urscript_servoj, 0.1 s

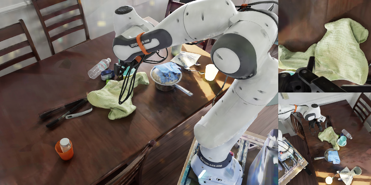R joints -30 -10 13 -133 -3 126 6, 466 -160 303, 0 -10 -100, 35 93 -9, 88. Camera 63 586 1060, 29 -63 -72, -90 -43 1
servoj([-0.5317, -0.1684, 0.2290, -2.3290, -0.0535, 2.2076, 0.1023])
rq_move(0)

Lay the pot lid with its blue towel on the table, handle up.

servoj([-0.6345, -0.0011, 0.0587, -2.2319, -0.0033, 2.2601, -0.1350])
